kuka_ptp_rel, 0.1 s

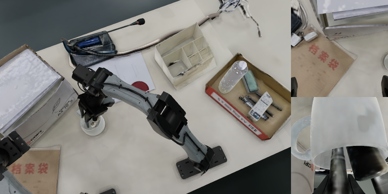R joints 37 128 113 -65 -37 109, 313 136 127, -25 56 -79, -93 -38 3, 20. L joints 32 78 97 -85 6 12, 242 365 307, 41 14 -90, 33 -94 1, 95. Camera 8 9 1082, 30 -11 -95, -36 -93 0

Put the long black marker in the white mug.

R: PTP_REL {A1 -0.05, A2 0.12, A3 0.40, A4 -0.38, A5 -0.06, A6 -0.35}
R: GRIP(16.1)
L: GRIP(95.6)
